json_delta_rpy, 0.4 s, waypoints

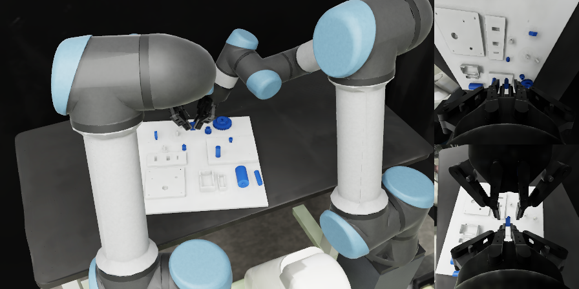R 513 48 114, 10 43 -90, 97 -24 -1, 11. L 523 85 126, -11 -42 -90, 97 -24 -1, 36. Camera -441 413 974, 67 -30 -68, -41 -91 0

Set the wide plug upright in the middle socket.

{"right": {"position": {"x": -0.1, "y": 0.0, "z": 0.0}, "grip": 0.00}, "left": {"position": {"x": -1.2, "y": -1.9, "z": -2.7}, "rotation": {"roll": 0.1, "pitch": 0.2, "yaw": 0.0}, "grip": 0.38}}
